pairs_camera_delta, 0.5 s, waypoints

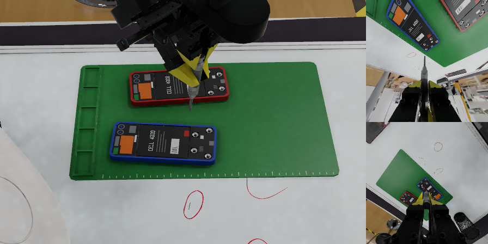R 20 -81 947, -9 60 80, -73 50 -46, 14. L 14 -61 979, 51 85 12, 73 -50 46, 14. Camera 846, 0 -68 -73

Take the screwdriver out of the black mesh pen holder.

R: position x=+1 y=+1 z=+1 rotation rx=+0.0 ry=+0.0 rz=+0.1 grip=-14 | L: position x=+0 y=+2 z=+4 rotation rx=+0.1 ry=+0.0 rz=-0.1 grip=+15
